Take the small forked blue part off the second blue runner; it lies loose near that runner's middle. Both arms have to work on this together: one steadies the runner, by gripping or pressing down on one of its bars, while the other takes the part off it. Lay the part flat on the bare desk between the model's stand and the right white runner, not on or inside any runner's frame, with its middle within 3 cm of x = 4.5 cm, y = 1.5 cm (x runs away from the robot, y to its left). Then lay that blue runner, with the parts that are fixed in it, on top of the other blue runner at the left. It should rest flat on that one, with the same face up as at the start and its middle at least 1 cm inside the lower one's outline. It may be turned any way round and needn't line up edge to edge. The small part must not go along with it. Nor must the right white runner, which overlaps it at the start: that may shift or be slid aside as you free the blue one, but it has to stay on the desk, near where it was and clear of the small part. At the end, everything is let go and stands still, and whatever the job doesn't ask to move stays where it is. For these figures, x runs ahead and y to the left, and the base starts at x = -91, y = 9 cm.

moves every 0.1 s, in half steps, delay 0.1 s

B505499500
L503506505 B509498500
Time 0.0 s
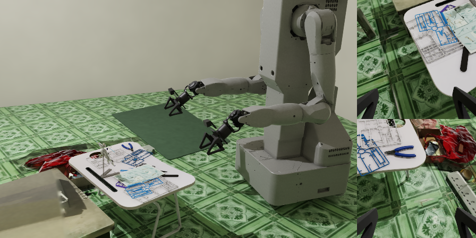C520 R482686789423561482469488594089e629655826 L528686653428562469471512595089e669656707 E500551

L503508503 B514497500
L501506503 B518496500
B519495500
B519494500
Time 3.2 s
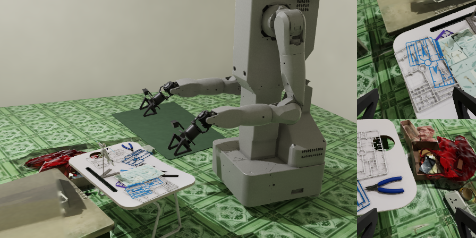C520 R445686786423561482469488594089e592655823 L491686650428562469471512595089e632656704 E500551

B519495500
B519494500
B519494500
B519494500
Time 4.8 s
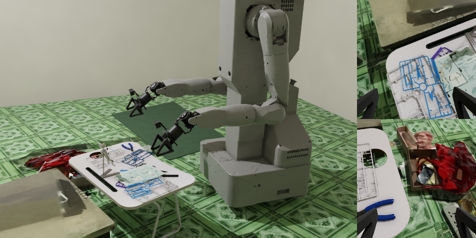C520 R425686785423561482469488594089e572655822 L471686649428562469471512595089e612656703 E500551

B519494500
B514496500
B510497500
B505498500
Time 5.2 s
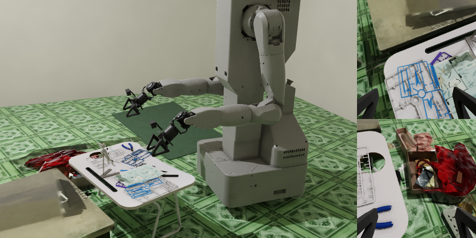C520 R420686784423561482469488594089e568655821 L466686648428562469471512595089e608656702 E500551

hold
hold
hold
R510510476497494491460 L501510530501508496460
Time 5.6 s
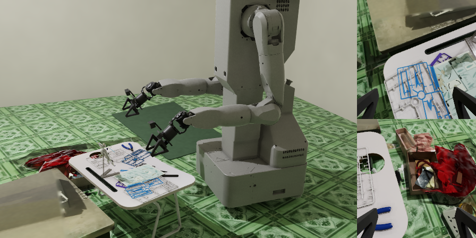C520 R420686784423561482469488594089e567655821 L466686648428562469471512595089e607656702 E500551

R520520450491488481460 L503518558500514494460
R515516452492488485460 L504520554502514494460
R511514453493488487472 L510524549501512492460
R516520449493486483488 L508522553499514491475
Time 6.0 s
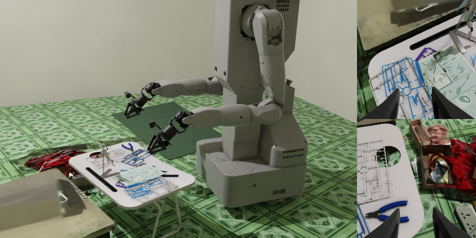C520 R423689776431568474461496592033e565655820 L465690659427565477479512597030e609655702 E500551

R519522447494484479500 L505524564501518492491
R518522443493484481500 L505526569503518490500
R516520444493484483500 L507526563501516490500
R517522447493484483500 L504526560499516491500
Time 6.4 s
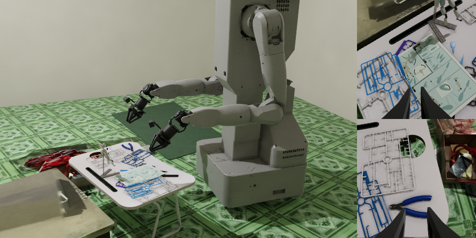C520 R428694764445575463451506587025e560655820 L466694672429569486492512599012e611655701 E500551

R517524447499482483500 L503526562501518492500
R514526448503482484500 L503526564501518492500
R512522447502482486500 L505528558499516491500
R512522449506484487500 L500526561499516491500
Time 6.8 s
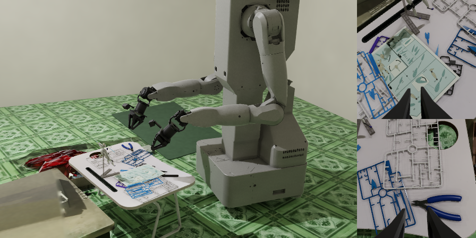C520 R432699752459580456442514580025e553654821 L467699686431573495505512599012e612655700 E500551

R513526452511484487500 L499524563501518490500
R510532463516482488500e371450596 L498524560501516492500
R507538464521480486500e359440573 L497524556501516492500
R504538461523480486500e358436543 L498526560501518492500
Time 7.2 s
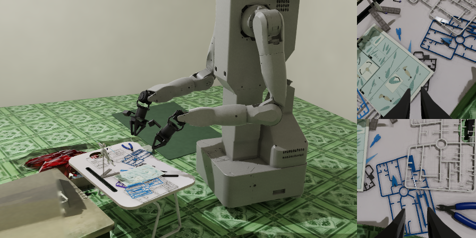C520 R438704740471584454435518574025e540649830 L467704700436577504518510598012e610655698 E500551

R499536456523480488500e360434517 L496524560501518492500
R502538448521478486500e364432491 L493524556499516491500e475502507
R500542446524478484500e365430468 L492526558499516491500e472502510
R496544446524480484500e369428450 L493526563501516492500
